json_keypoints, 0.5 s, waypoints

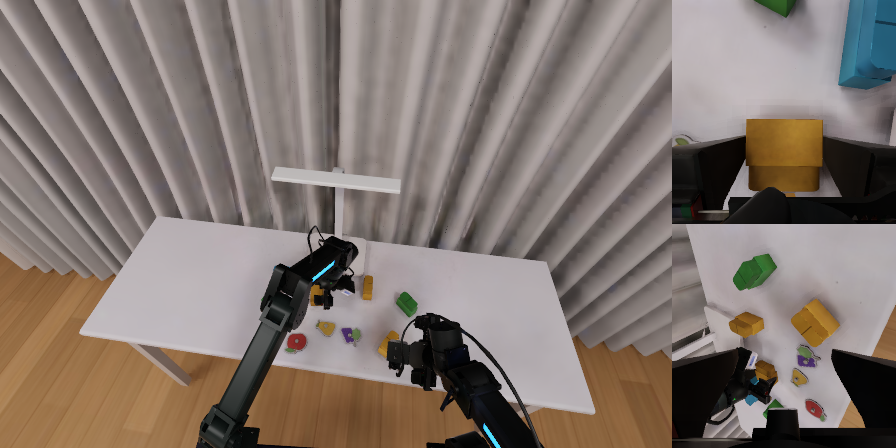R 247 -172 169, 60 20 -78, -80 3 -61, 80. L 439 105 20, -3 34 -94, 99 11 0, 61. Camera -80 12 983, 65 4 -76, 7 -100 1
{"right": {"points": [175.1, -195.9, 262.2, 286.6, -173.9, 199.2, 207.3, -170.8, 138.8]}, "left": {"points": [442.8, 64.9, 133.2, 479.3, 109.5, 20.3, 398.4, 100.8, 20.1]}}

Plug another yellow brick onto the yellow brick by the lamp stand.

{"right": {"points": [176.1, -195.8, 261.7, 287.5, -174.6, 198.1, 207.6, -171.5, 137.9]}, "left": {"points": [447.2, 68.7, 173.2, 464.9, 92.9, 55.2, 424.9, 88.2, 55.2]}}
